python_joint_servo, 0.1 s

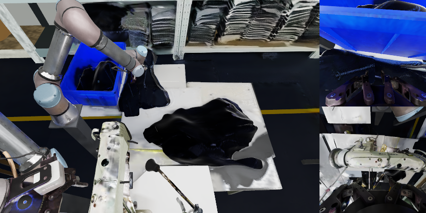R joints 45 -127 110 -95 -70 -41, 376 -284 526, 50 0 -86, -2 100 -1, 88. L joints 118 -48 105 -128 -81 24, 364 621 -29, -35 -2 -94, -6 100 0, 43. Camera 558 -310 989, 2 55 -84, 100 -3 0
right.servo_j([0.792, -2.224, 1.918, -1.652, -1.214, -0.720])
right.gripper.move(0.088)
left.servo_j([2.063, -0.845, 1.835, -2.228, -1.422, 0.417])
left.gripper.move(0.043)

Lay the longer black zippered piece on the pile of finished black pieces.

left.servo_j([2.067, -0.811, 1.831, -2.255, -1.427, 0.413])
left.gripper.move(0.042)
